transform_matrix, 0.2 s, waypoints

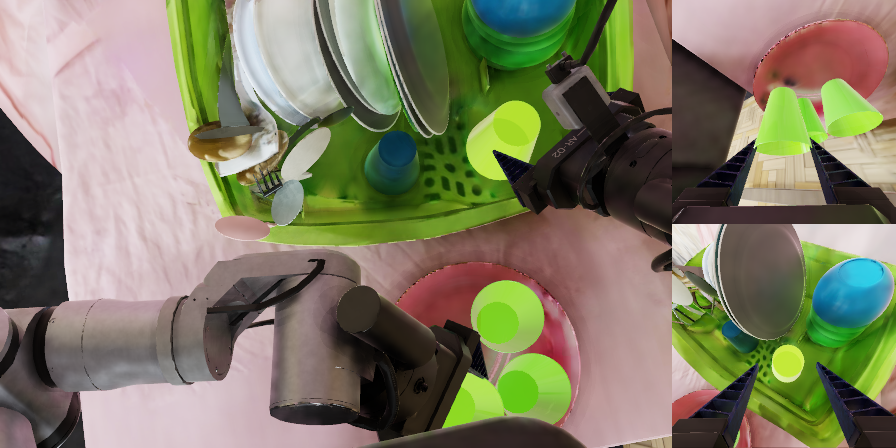R 388 -248 158, 62 34 -71, 50 -87 1, 84. L 122 -119 127, -31 -42 -85, 79 -61 2, 76. Camera 182 1 974, 18 -4 -98, -21 -98 0
right matrix: 0.608 0.500 0.617 0.388 0.362 -0.866 0.344 -0.248 0.707 0.014 -0.707 0.158; gripper: 0.084
left matrix: 0.527 0.791 -0.310 0.122 0.668 -0.611 -0.424 -0.119 -0.525 0.016 -0.851 0.127; gripper: 0.076

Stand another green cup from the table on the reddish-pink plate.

right matrix: 0.614 0.493 0.617 0.395 0.357 -0.870 0.340 -0.246 0.704 0.011 -0.710 0.140
left matrix: 0.523 0.793 -0.313 0.123 0.671 -0.609 -0.422 -0.119 -0.526 0.011 -0.851 0.111; gripper: 0.036
